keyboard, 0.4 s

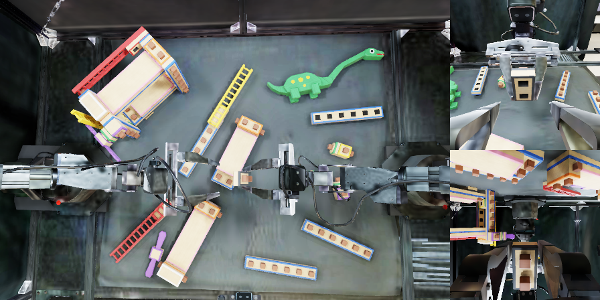R 11 694 6, -95 31 0, 0 0 -100, 30. L -60 660 5, 98 21 -2, -2 1 -100, 54. Camera 862, -6 99 10, 100 6 0

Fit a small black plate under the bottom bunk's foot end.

R> x30 L> d8 f2 w1
